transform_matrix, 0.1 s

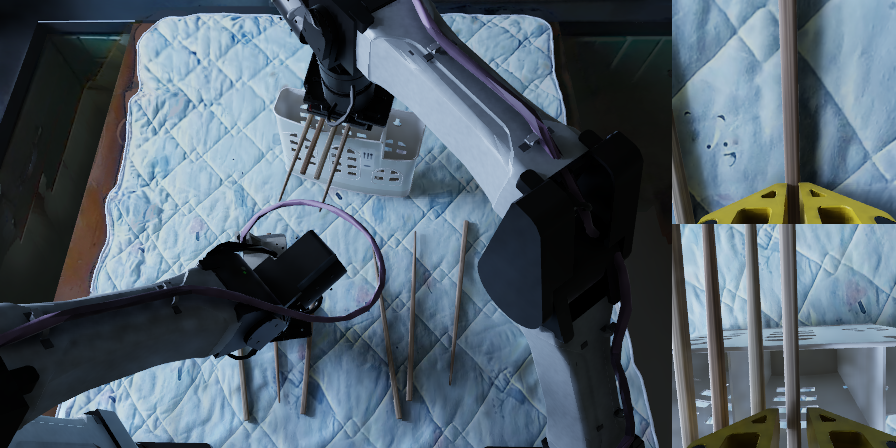R 418 -5 163, 34 -3 -94, -27 -96 -6, 12. L 198 99 14, 29 5 -95, 13 -99 -2, 5. Camera -1 0 698, 44 2 -90, 1 -100 -2
right matrix: 0.903 -0.267 0.338 0.418 -0.272 -0.962 -0.033 -0.005 0.334 -0.062 -0.941 0.163; gripper: 0.012
left matrix: 0.947 0.126 0.295 0.198 0.116 -0.992 0.053 0.099 0.299 -0.016 -0.954 0.014; gripper: 0.005

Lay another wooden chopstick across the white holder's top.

right matrix: 0.902 -0.267 0.341 0.418 -0.273 -0.962 -0.031 -0.005 0.336 -0.065 -0.940 0.169; gripper: 0.011
left matrix: 0.936 0.133 0.326 0.197 0.134 -0.991 0.017 0.101 0.325 0.028 -0.945 0.032; gripper: 0.000
